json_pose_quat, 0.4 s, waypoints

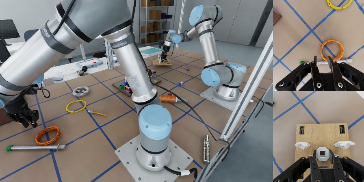R 728 -488 50, 15 21 -97, 80 -61 -1, 41. L 441 760 101, 4 -4 -100, -66 -75 0, 38. Camera -235 641 579, 66 -52 -54, -63 -78 -1
{"right": {"position": [0.728, -0.488, 0.050], "rotation": [0.061, -0.889, -0.440, -0.113], "gripper": 0.041}, "left": {"position": [0.441, 0.760, 0.101], "rotation": [0.009, 0.935, -0.354, 0.027], "gripper": 0.038}}

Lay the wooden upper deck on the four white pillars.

{"right": {"position": [0.729, -0.489, 0.071], "rotation": [0.060, -0.889, -0.440, -0.114], "gripper": 0.000}}
